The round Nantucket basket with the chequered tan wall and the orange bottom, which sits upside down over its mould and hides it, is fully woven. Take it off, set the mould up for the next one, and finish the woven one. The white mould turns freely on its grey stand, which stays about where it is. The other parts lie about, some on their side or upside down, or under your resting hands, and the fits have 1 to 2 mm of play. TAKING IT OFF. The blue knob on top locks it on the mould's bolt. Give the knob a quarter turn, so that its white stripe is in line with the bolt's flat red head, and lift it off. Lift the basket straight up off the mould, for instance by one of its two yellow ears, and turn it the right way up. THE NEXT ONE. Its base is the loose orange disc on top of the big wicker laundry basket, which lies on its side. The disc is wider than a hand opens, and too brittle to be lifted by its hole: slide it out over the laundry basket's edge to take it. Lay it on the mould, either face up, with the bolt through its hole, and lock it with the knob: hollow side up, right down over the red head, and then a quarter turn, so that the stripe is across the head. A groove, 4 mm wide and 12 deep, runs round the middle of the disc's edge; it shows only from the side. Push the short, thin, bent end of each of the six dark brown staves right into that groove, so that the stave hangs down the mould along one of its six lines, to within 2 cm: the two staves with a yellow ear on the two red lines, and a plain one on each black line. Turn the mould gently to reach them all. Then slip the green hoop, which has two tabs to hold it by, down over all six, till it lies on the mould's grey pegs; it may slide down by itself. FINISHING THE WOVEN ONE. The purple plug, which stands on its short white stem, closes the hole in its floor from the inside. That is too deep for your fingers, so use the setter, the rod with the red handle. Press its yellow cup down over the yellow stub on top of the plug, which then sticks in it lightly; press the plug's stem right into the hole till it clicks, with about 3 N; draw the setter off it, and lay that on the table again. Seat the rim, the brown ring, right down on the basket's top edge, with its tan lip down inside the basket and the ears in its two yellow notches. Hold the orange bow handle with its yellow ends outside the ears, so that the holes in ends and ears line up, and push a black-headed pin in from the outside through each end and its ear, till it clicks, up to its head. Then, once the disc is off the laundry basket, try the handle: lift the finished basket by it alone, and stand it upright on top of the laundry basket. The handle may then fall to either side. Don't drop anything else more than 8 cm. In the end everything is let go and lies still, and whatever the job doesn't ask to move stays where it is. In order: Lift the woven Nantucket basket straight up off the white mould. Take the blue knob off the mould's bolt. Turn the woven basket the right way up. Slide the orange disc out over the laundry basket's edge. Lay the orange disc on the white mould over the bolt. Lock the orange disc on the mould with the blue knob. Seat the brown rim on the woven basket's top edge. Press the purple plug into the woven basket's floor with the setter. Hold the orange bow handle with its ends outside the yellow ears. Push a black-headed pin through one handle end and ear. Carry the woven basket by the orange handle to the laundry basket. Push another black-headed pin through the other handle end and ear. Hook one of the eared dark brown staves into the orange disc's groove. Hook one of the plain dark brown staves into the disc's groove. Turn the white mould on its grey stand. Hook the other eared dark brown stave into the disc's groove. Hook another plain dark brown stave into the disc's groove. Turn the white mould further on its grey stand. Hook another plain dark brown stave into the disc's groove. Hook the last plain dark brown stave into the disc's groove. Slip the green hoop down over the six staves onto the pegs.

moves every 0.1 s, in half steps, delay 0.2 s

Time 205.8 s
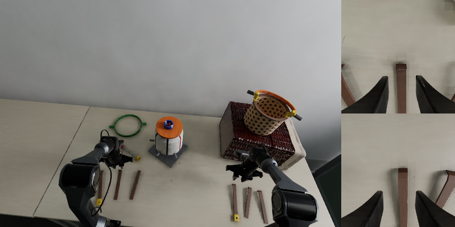C549 R591722337492599490598507482034 L441726353501600499600499501030

R499510484492496497500
R499508486494498498500
R499506486494498498500
R499506486494498498500
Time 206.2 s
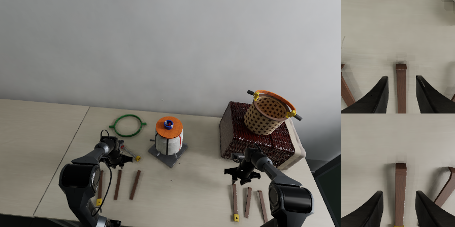C549 R591725334495599484599503486034 L441726353501600499600499501030

R499506488
R499504492
R500502496
hold
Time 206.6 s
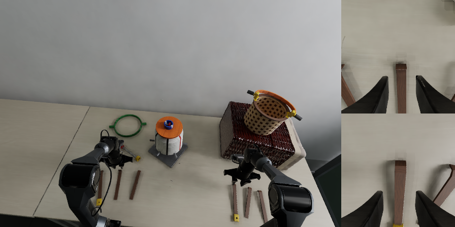C549 R591725333495598482599502487034 L441726353501600499600499501030

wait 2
R500508498 L500506500
R500514498 L500514500
R500530496500502500494 L500530500
R498538500504502500494 L500542502
